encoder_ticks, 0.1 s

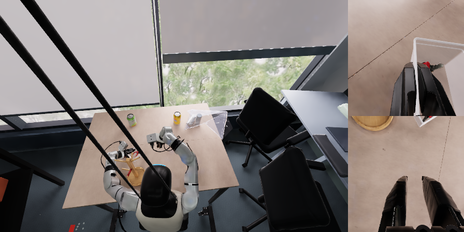R joints -123 -24 83 41 40 34 81, 320 52 208, -1 37 -93, 96 26 10, 18. L joints -38 58 -10 40 -35 20 -64, 354 243 68, 59 -66 -46, -66 -72 20, 3. Camera -122 -58 1010, 65 2 -76, 4 -100 1
652,1771,2994,2515,2508,2434,2966,18,1614,2704,1931,2504,1650,2270,1325,3

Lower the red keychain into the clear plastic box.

652,1771,2994,2513,2509,2434,2966,19,1606,2666,1916,2597,1684,2193,1310,0
